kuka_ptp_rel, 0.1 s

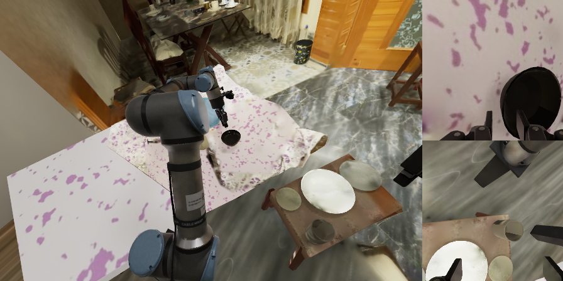R joints -74 -87 -92 -110 105 150, 384 -262 352, -37 16 -91, -61 70 37, 87. L joints -70 -133 -68 -92 78 64, 674 348 91, -28 -32 -90, -60 -67 43, 30. Camera 70 2 785, 51 41 -75, 41 -89 -20

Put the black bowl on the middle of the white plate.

R: GRIP(87.6)
L: PTP_REL {A1 -0.04, A2 -0.04, A3 -0.04, A4 0.12, A5 -0.02, A6 -0.04}
L: GRIP(30.1)
